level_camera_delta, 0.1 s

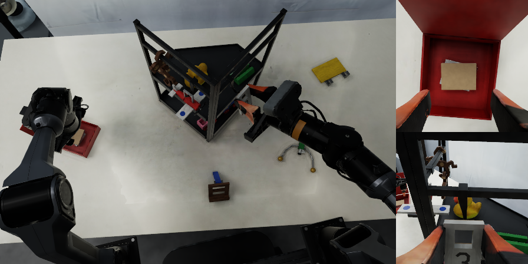R 102 578 275, -72 32 61, 65 0 76, 40. L -381 794 268, -24 97 6, 25 0 97, 65. Camera 874, -1 95 31, 100 1 0

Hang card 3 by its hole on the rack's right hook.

R499499502500500500493 L500500500500500500501
